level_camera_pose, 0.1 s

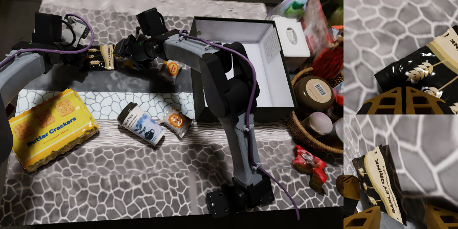R -80 705 484, -69 70 17, 69 71 -15, 40. L -211 703 498, 28 74 61, 91 -1 -41, 0. Camera 730, 12 92 37, 99 -13 0
R480676371431570517569571485040 L447676375528574561591499459000

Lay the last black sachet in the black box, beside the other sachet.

R478679370432571515570570484039 L447677375528574561591499459000
